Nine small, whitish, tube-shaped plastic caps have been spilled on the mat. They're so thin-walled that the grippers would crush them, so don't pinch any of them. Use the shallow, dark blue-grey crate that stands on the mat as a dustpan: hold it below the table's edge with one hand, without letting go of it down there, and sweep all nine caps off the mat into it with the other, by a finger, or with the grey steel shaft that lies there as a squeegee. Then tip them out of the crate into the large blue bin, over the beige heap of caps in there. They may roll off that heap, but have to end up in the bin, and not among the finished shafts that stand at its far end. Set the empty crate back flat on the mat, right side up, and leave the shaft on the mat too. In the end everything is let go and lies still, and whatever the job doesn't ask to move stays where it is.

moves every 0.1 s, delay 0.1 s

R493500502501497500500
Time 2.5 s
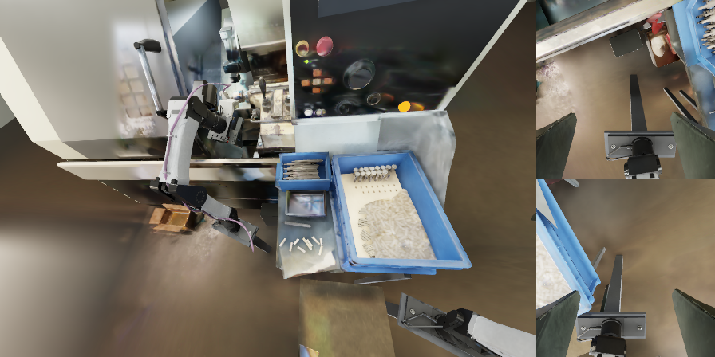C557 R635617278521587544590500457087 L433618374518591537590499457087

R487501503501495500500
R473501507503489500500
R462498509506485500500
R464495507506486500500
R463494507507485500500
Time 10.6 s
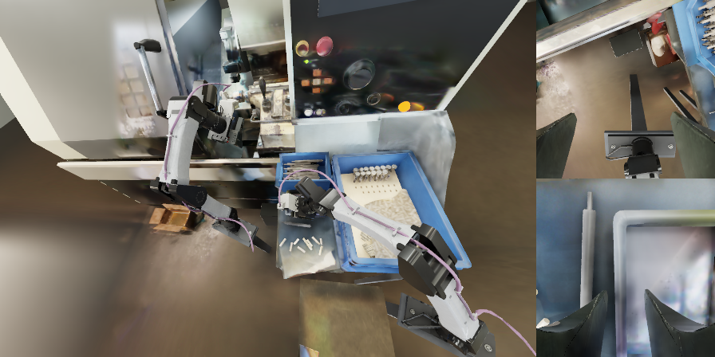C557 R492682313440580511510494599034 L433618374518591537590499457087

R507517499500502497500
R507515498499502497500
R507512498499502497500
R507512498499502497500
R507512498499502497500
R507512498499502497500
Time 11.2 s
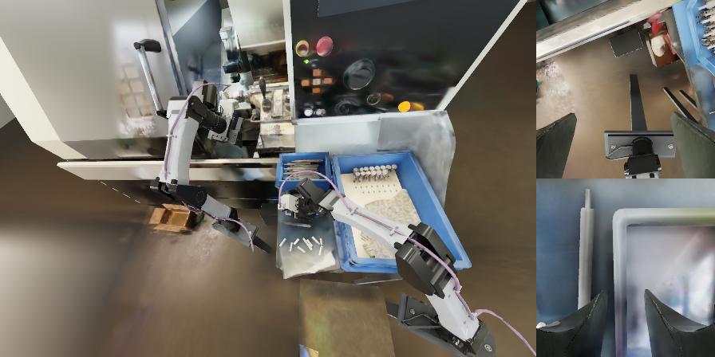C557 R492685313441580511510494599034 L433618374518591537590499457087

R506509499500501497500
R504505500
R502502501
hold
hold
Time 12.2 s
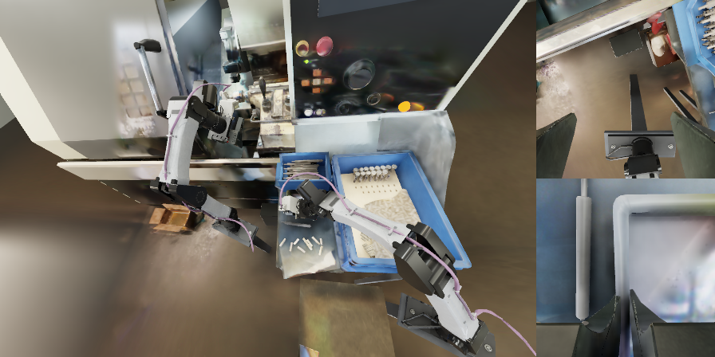C557 R494687313443581512511494599007 L433618374518591537590499457087

R500500500499500500494
R500500500499500500494
R498494499
R497487497
R495473495
R491459494
R489458497503500503494
R486449496505500505494
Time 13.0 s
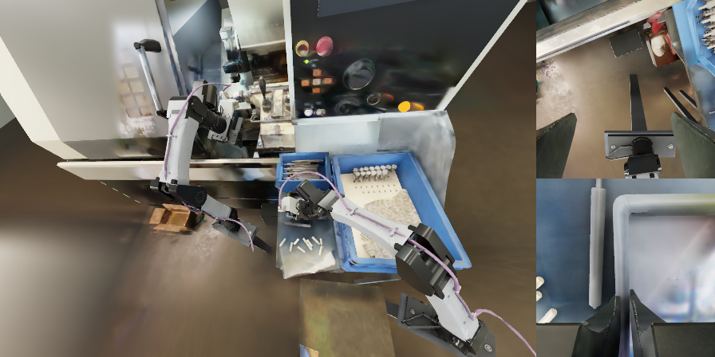C557 R494685310446584507510498599007 L433618374518591537590499457087

R488442492505500505494
R487433491506501506494
R486428485508500508494
R487427477509499508494
R490431471508499508494
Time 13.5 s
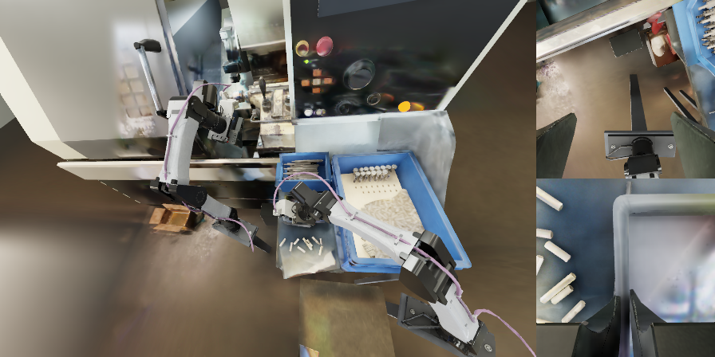C557 R492677304447585506508499600007 L433618374518591537590499457087

R496448463506499506494
R500464459504499504494
R501473458504499503494
R501474471504500504494
R501472472504500505494
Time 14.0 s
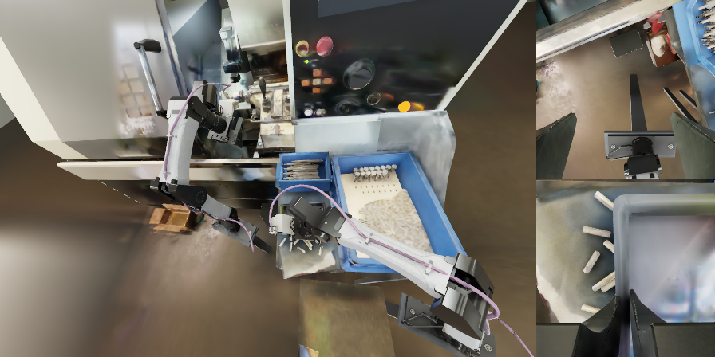C557 R490668285446584505503496600007 L433618374518591537590499457087

R501471469505500505494
R502472462505500505494
R499472469505500506494
R499473470504500506494 L503501497500501500500
R501476469504500505494 L505503494501503499500
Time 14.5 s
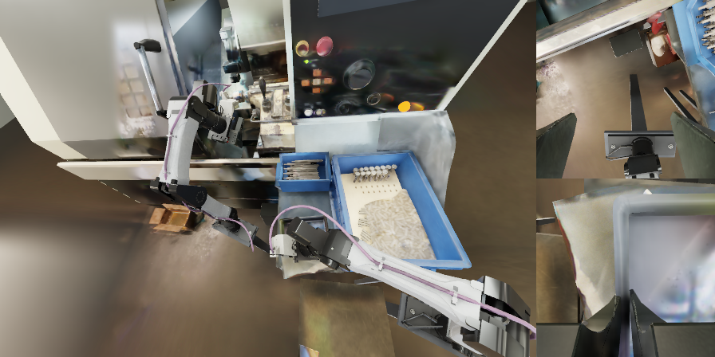C557 R490667272445584504500495600007 L433618374518591537590499457087

R502477463504500504494 L507504491502504499500
R500476471504500505494 L507500491503504498500
R500475471504500506494 L513499485504507497500
R501477469504501506494 L518502480505509496500
R501478462504500505494 L523506474505512495500
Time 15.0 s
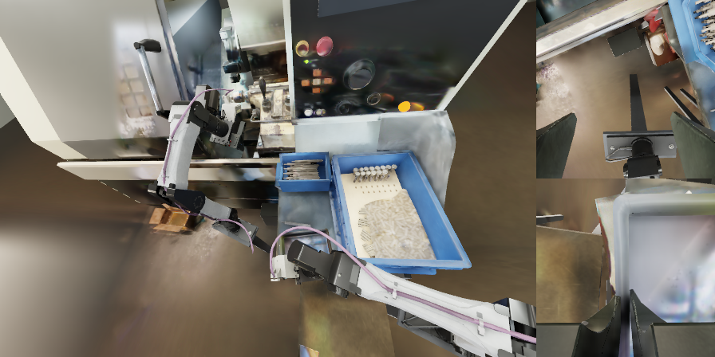C557 R491667258446584503496493600007 L436621371520591537588500453087

R499478471504500506494 L518503479504509495500
R500478473504501506494 L519504477503510495500
R501479470503501506494 L523508475503512494500
R501479464503501506494 L526511470503514493500
R500478472503501506494 L520506476503510494500
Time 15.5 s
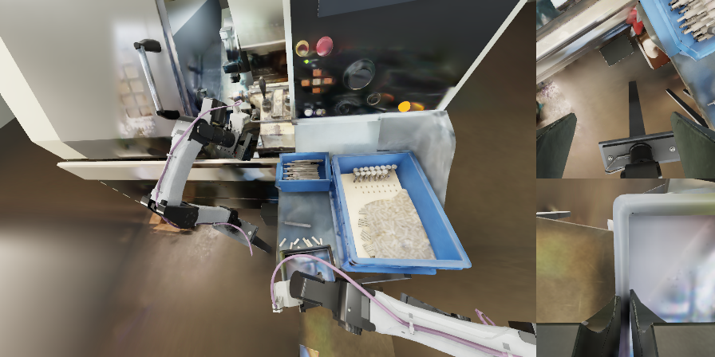C557 R491667242446584502491492599007 L443625361529587538580499440087

R500480473503502506494 L520506476502510494500
R501482471503502506494 L523509475502511494500
R501483463503501506494 L525513470502513494500
R500482473502501506494 L519508476502510495500
R499490478502502506494 L518508476502509495500
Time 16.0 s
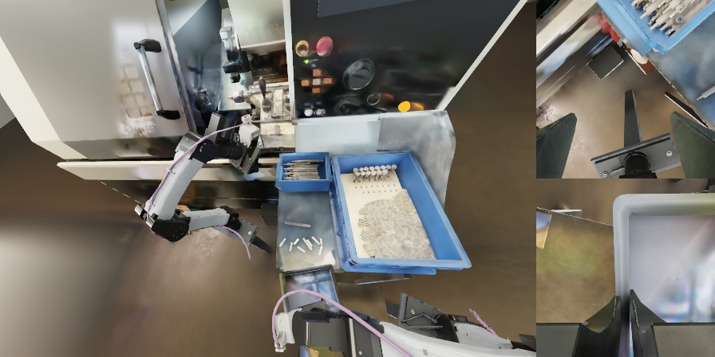C557 R492667226446584501486491599007 L452630351541584536569498428087

R499499478502503506494 L520511476502510494500
R502507474502502505494 L521515471502512495500
R502501480502502505494 L514510480501508496500
R501508492502503504494 L514510480502508496500
R498517499502504505494 L517512479502509496500
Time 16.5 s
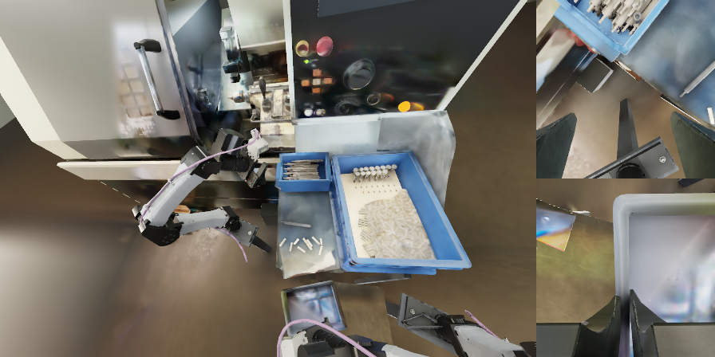C557 R492673215444583500484489598007 L460635342551580531556496417087

R500528500501503503494 L519515473502512496500
R502524499 L513511481502508497500
R503525501 L514513480502508497500
R499524501 L517515477502510496500
R499524501 L518517475502512496500
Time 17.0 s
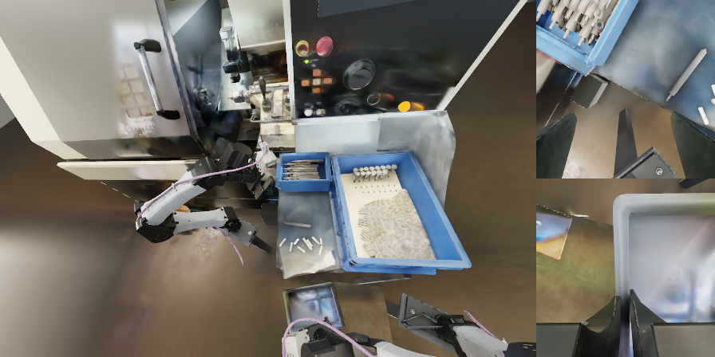C557 R492685215442581501486489598007 L467641332560576524541496409087

R502521502 L518519474502512496500
R501514502 L519521473502513496500
R498506501502502502494 L516520474501512496500
R498501502502502502494 L516521474501513497500
R498497502 L518521473501514496500
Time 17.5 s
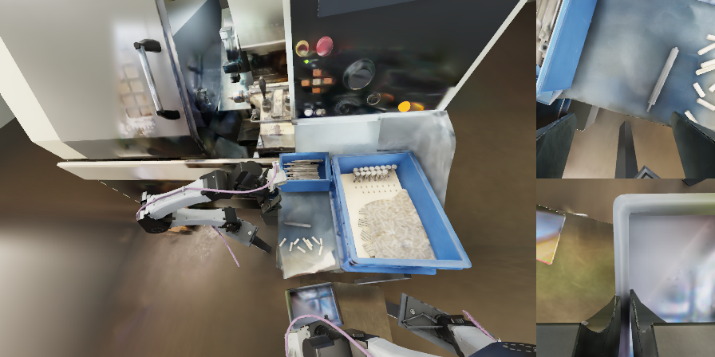C557 R493694214443582501486489598007 L476650321568572513522496402087

R497495502501501502494 L516521474501514497500
R497494502501501503494 L515524474501515498500
R497494502501501503494 L516525473501516497500
R497494502 L515525473501516499500
R497494502 L511523475501516500500
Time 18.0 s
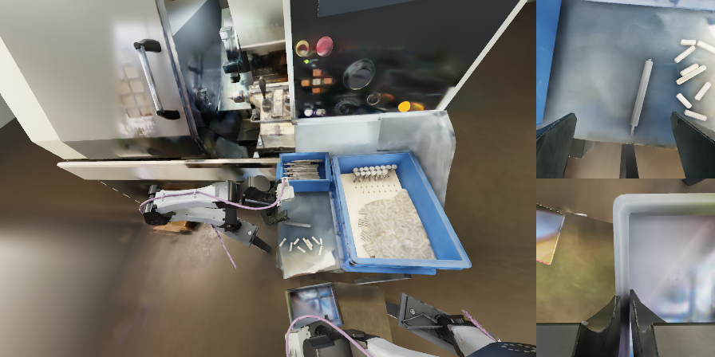C557 R493695215443582502486488598007 L484659311574567500502497400087

R497494501 L510518478501514499500
R497494501 L508516481501513499500
R498495500 L506512483501511499500
R498495500 L505511485501510499500
R498495500 L504509487500509499500
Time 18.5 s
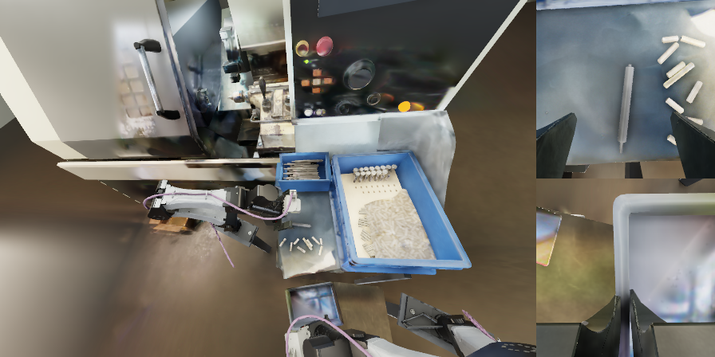C557 R493694215442582503487487598007 L488665305575566492491498400087

R499495499 L503508489500508500500
R499495499 L503507489500508500500
R499497499 L503506488500508499500
L503507488501508499500
L502506490501507499500
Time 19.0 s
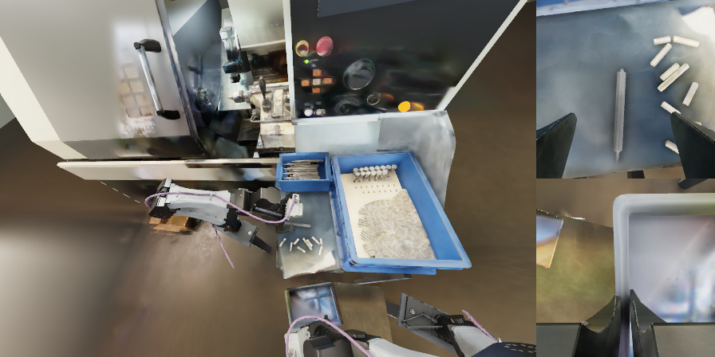C557 R492693215441581503487487598007 L490668303575565488485498401087

L501504492500505500500
L500502494500504500500
L500501494500504499500
L500500494500504499500
L500500494500504500500
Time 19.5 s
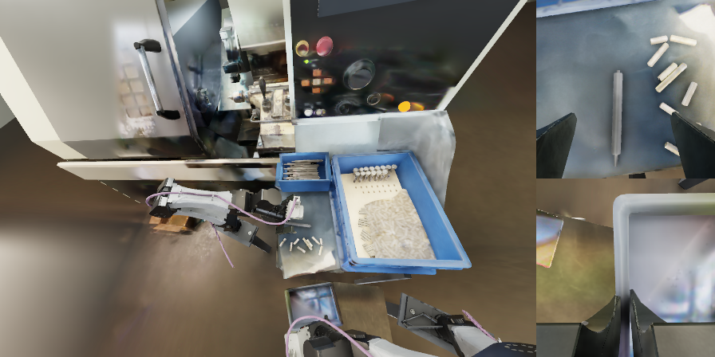C557 R492693215441581503487487598007 L490669302574566487483499401087

L500500495500503500500
L501500497
hold
hold
hold
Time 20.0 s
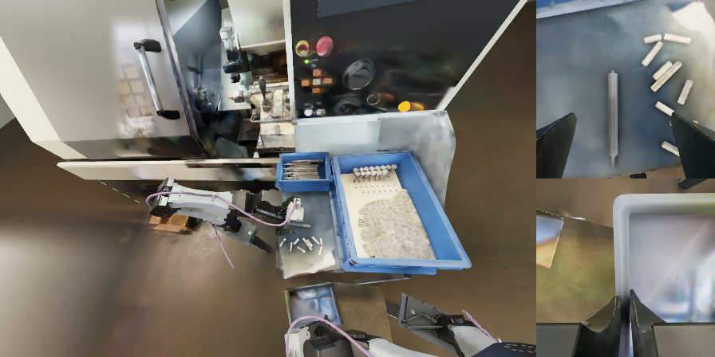C557 R492693215441581503487487598007 L490670301574566484480498402087

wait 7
R500506500 L500503503500500499486
R500511500 L500508504500500499486
R501526501 L498516507500500501474
R503542501 L495525509500500503481
R508540501500500494494 L495520509500500503489
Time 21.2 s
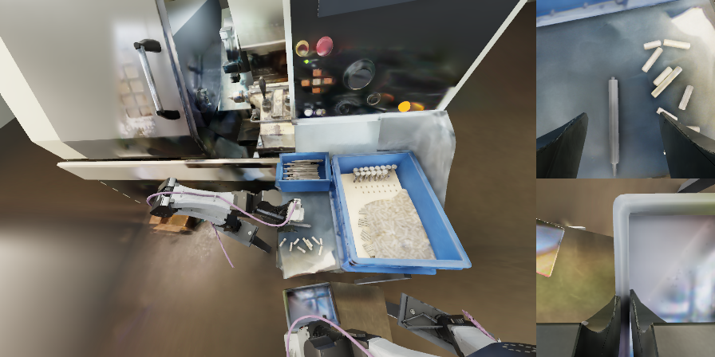C557 R490696215436577503488487598007 L492671301575564483479499402056

R509539512500500493494 L494521508500500503482
R502532520500500497494 L496521507500500501482
R500531523 L494523508500500502490
R505526526500499495494 L493527507500500503492
R505518523500498495494 L494526506500499503492
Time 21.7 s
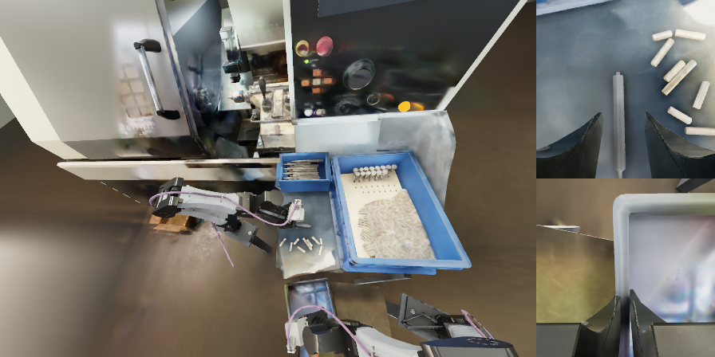C557 R490706220438579505490487599007 L492677303576563483479499402036

R501511520500497497494 L493526504500499503500
R499509517500497497494 L493523505500499503500
R498508514499497498494 L493519505
R496506510499497498494 L494515505
R495505509499497499494 L494514504
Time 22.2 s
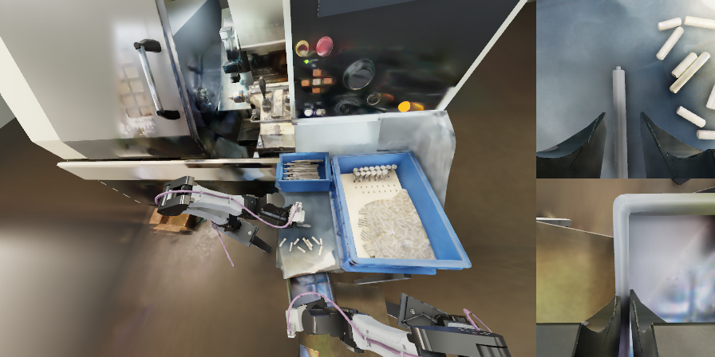C557 R491709227440580505490486599007 L492684303575564483478499402030

R494505508 L494514504
R494505510 L493515504
R493504511 L493515504499499503500
R493503509 L494513504
R494503505 L494510504
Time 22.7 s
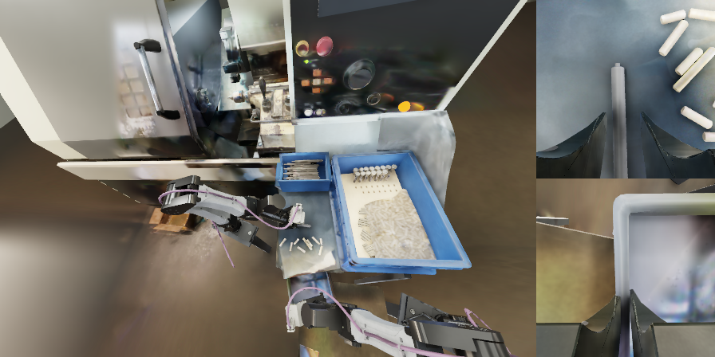C557 R491709230441580505490486599007 L492688303575564483478499402030

R495504503 L494507504
R495504503 L494505504
R495504503 L495505504
R495504503 L496504503
R497503502 L497503501
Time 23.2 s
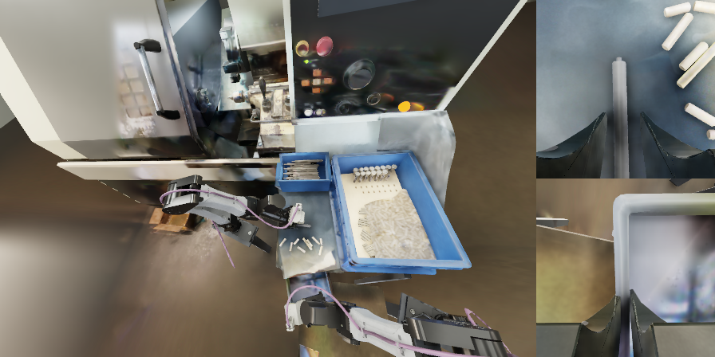C557 R490709231441580504489487598007 L491689304574565483479498402030

R499502501 L498502501
hold
hold
hold
hold
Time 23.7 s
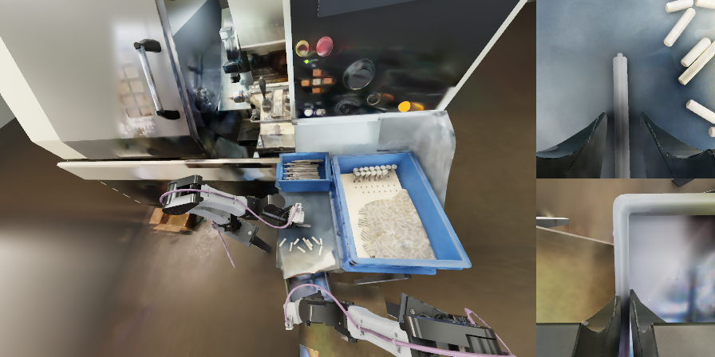C557 R490710231441581503487487598007 L490690304574565483479498402030

hold
L500500500500500500469
L500500500500500500469
L500500500500500500487
L500500500500500500487
L500500500500500500488
L498498499500498500490
L496497499500496500490
L491494498500490500490
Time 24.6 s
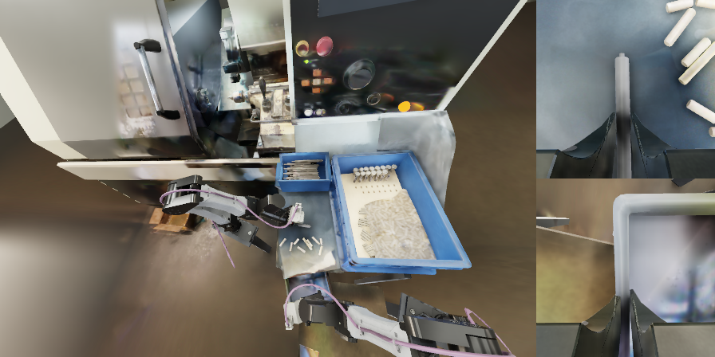C557 R490710231441581503487487598007 L490690304574565483479498402013

L488491497500485500490
L485491496500478499490
L485491498500473498490
L485492501500468497490
L485492504500465496490
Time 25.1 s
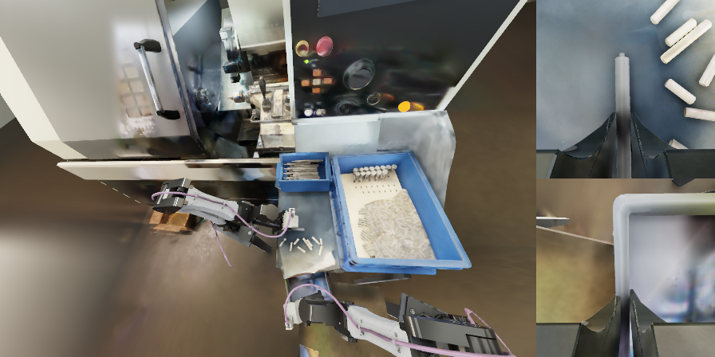C557 R490710231441581503487487598007 L482689300573568494493499400013

L484493505500463495490
L483493507500462494490
L486493507500464493490
L490491506499466492490
L499493498498474492490
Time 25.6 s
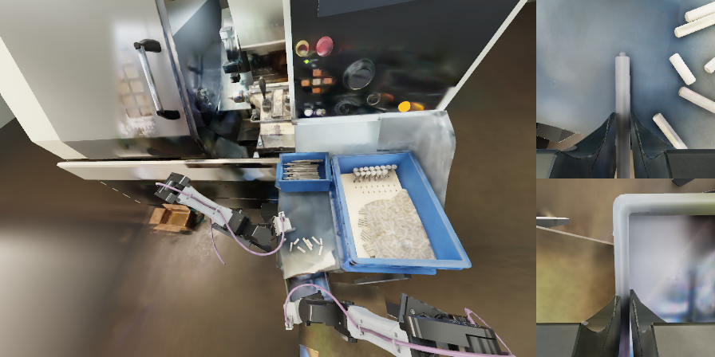C557 R490710231441581503487487598007 L472690298569569523529503404013

L506496490498481492490
L510498485497488493490
L510498482496492494490
L508499479495495495490
L508500476494497496490
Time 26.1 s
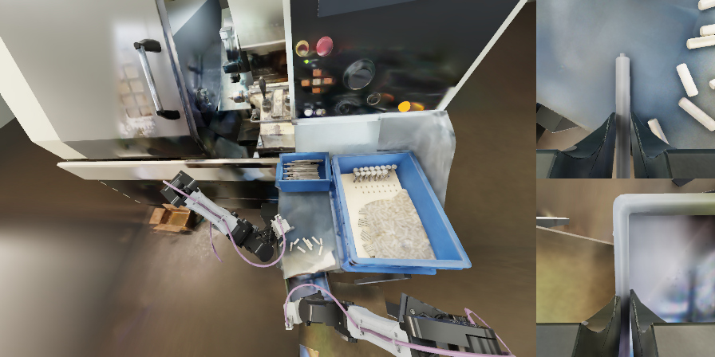C557 R490710231441581503487487598007 L473690296568564537543505410013

L507500475494498497490
L506501474494499499490
L506501472493499500490
L506501471493500500490
L506501470492500499490
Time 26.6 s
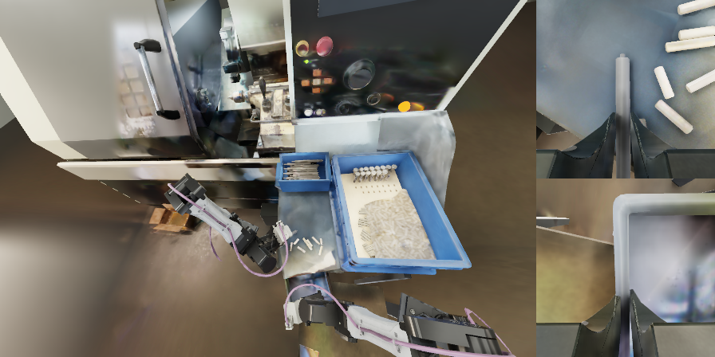C557 R490710231441581503487487598007 L476690290568562539545506411013

L506501470493500499490
L506501471493500500490
L506501470493500500490
L506501470493500500490
L505501469493500500490
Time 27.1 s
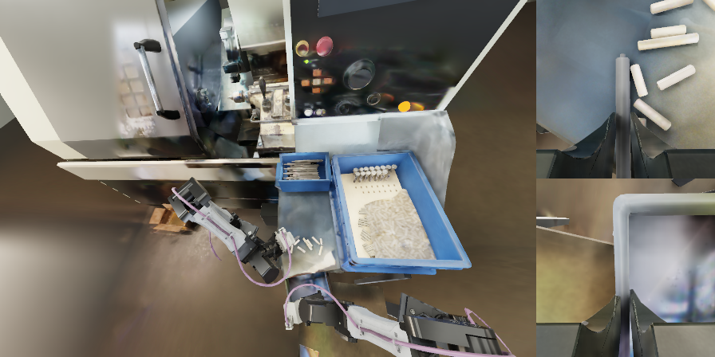C557 R490710231441581503487487598007 L478690285568562539545506411013

L505501470493500500490
L505501470493500500490
L506501470493500500490
L506501469493500499490
L505500469494501499490
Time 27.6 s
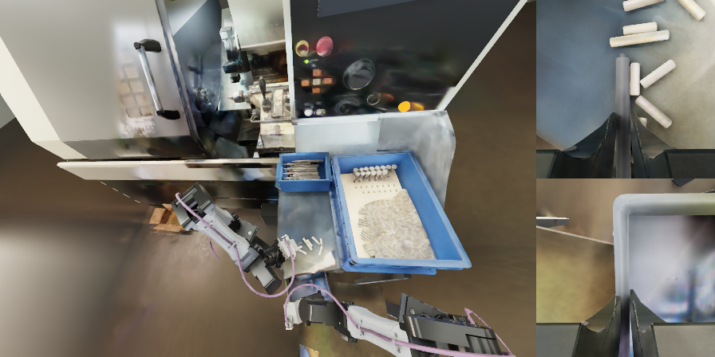C557 R490710231441581503487487598007 L480690278568563538545505411013

L505500470494501500490
L505501470494501500490
L505501470494502500490
L505501469494503500490
L505501470495504500490
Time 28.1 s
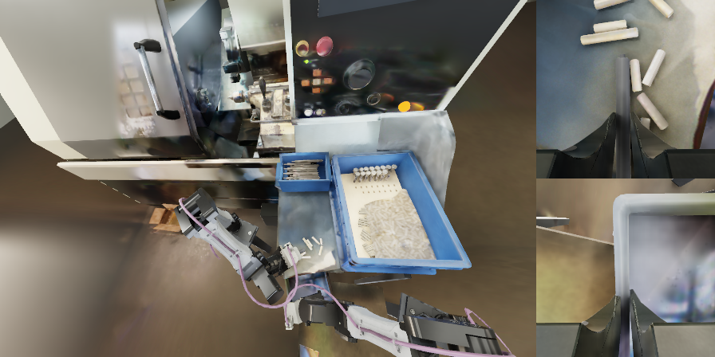C557 R490710231441581503487487598007 L482690272569562537544505410013

L505501470495506500490
L505501469495507500490
L504501469496509501490
L504501469497510502490
L504501470497511502490
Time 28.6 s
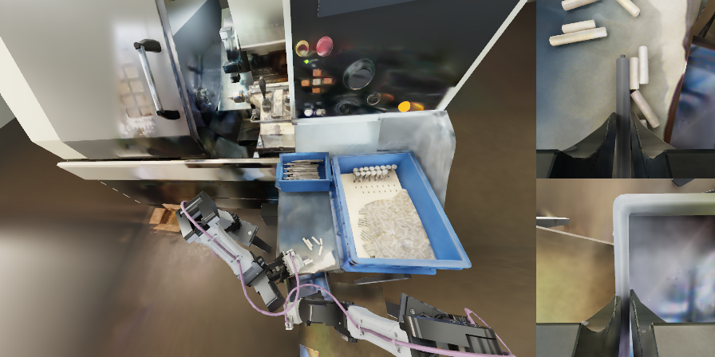C557 R490710231441581503487487598007 L485690265572562532539502408013

L503501470498511502490
L503501470498510503490
L503501470499509503490
L503501469498508502490
L503501469498508502490
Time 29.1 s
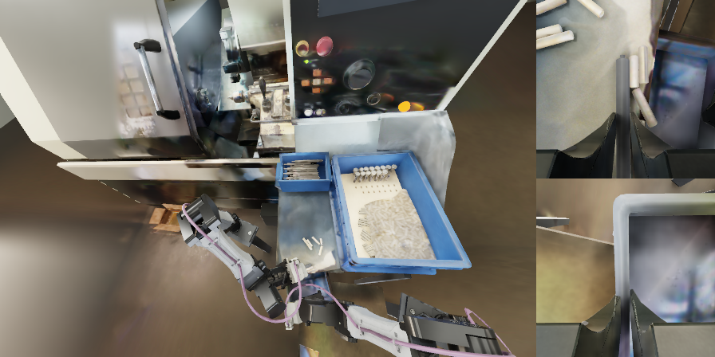C557 R490710231441581503487487598007 L487690258574563525531502405013

L503501470497507501490
L502501472497506501490
L501495477498505501490
L499488481498504501490
L501474487498504501490
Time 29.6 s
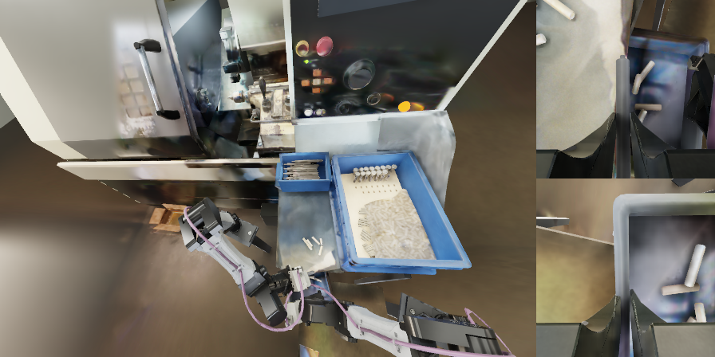C557 R490710231441581503487487598007 L488689254574564522526502404013

L503461491497504500490
L505460491495504498490
L516460501494506494490
L523466516495507494490
L522473531499509495490
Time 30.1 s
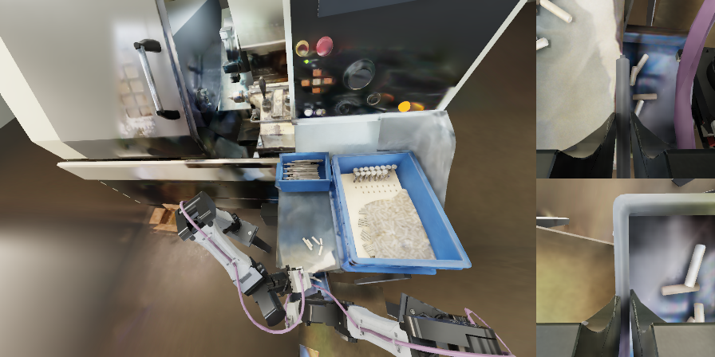C557 R490710231441581503487487598007 L488683254572567515520500402013

L516484539503511498490
R501500500 L515489538504513499490
R502500500 L515491538504514499490
R502500500 L511491524503512499490
R505500501 L510491523503513499490
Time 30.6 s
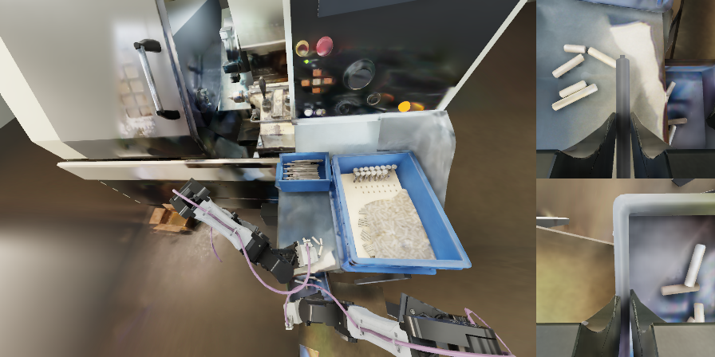C557 R490710231441581503487487598007 L496680271574566507511498401013

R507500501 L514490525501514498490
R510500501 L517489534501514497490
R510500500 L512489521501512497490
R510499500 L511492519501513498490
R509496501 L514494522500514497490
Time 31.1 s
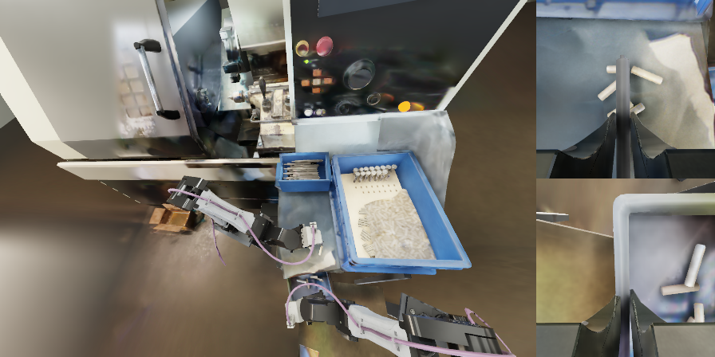C557 R492711231442582503488488599007 L501680284574567500500499400013

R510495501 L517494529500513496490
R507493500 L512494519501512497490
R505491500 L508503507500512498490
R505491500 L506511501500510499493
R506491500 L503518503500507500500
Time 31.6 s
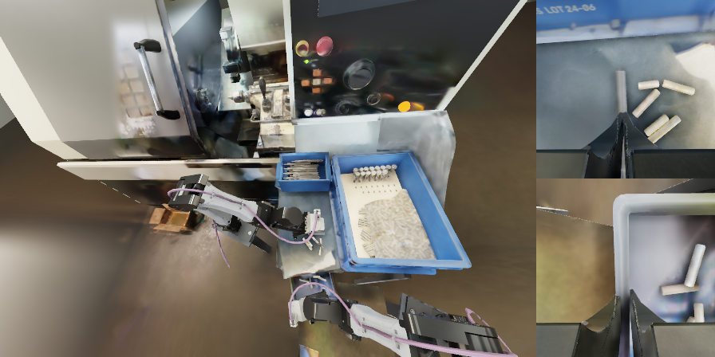C557 R495712232443582503489488599007 L506680294576565491490499401000

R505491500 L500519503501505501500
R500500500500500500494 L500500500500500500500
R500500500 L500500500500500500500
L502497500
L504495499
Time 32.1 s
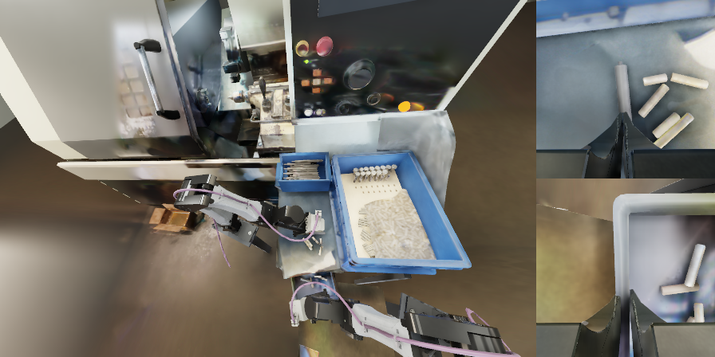C557 R496712232443582504489488599007 L506685295574566488486499401000

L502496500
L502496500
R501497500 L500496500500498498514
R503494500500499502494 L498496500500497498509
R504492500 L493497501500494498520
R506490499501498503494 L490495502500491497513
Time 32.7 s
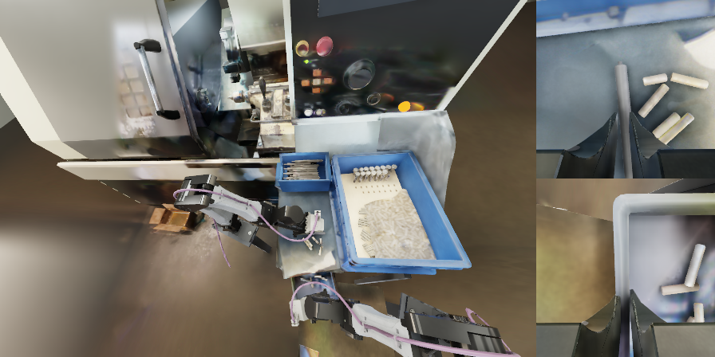C557 R496712232443582504489488599007 L505685295574566489486499401012

R505490499501498503494 L494496501499491497511
R504490499501498503494 L498499500499493497500
R501490499501498503494 L500502501500494498500
R500490499 L499505500500496499500
R500490499 L499508499500496500500
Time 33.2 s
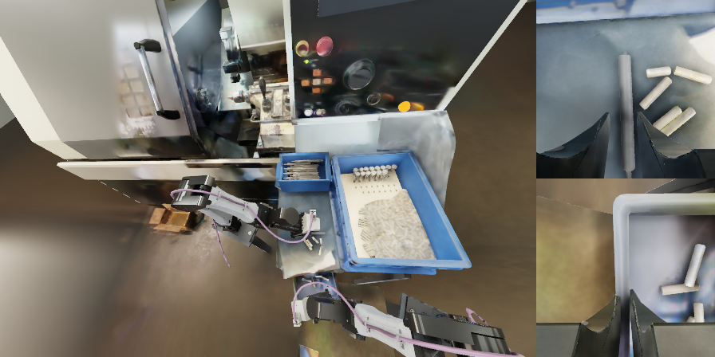C557 R497712232443582504488488599007 L503686296576564493492499400025

R500490499 L499511499500497500500
R499492499 L498510499
R499496499 L498507499
L499504499
hold
